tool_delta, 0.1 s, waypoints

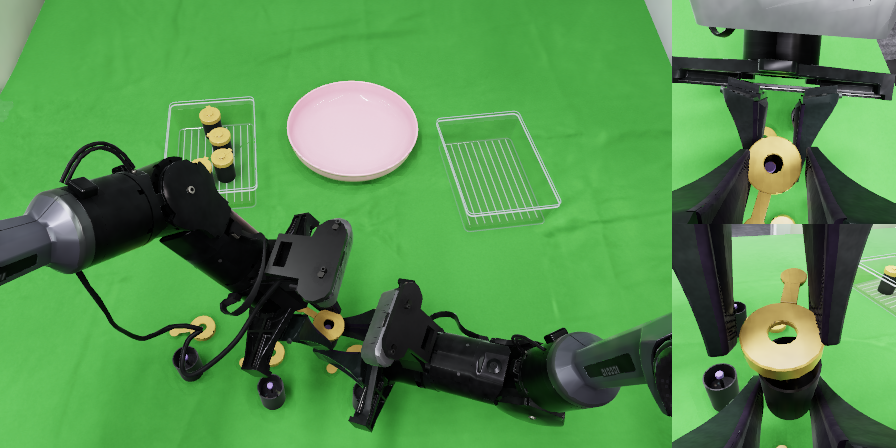R -9 596 265, -86 36 35, 35 -7 93, 27. L -9 543 258, 57 82 -8, -26 8 -96, 31. Camera 688, 0 82 57, 100 0 0

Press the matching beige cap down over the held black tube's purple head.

R500500501499501499485 L492497509501500499487
